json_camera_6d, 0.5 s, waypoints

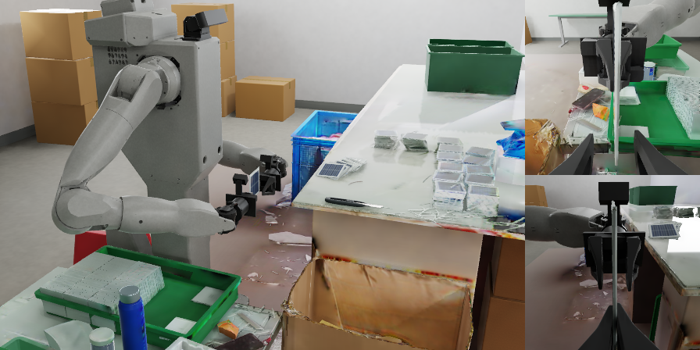R -40 70 1862, 34 -32 89, 94 12 -32, 2. L -13 57 1934, -34 40 -85, -94 -13 32, 31. Camera 753, 0 -94 -34
{"right": {"position": [-0.040, 0.070, 1.862], "rotation": [0.005, -0.940, -0.341, 0.941, 0.119, -0.316], "gripper": 0.002}, "left": {"position": [-0.013, 0.057, 1.934], "rotation": [-0.020, -0.908, -0.418, -0.939, -0.127, 0.319], "gripper": 0.031}}

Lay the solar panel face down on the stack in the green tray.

{"right": {"position": [-0.088, 0.127, 1.821], "rotation": [0.408, -0.848, -0.338, 0.790, 0.513, -0.336], "gripper": 0.000}, "left": {"position": [0.012, 0.015, 1.989], "rotation": [-0.017, -0.910, -0.414, -0.937, -0.130, 0.325], "gripper": 0.054}}
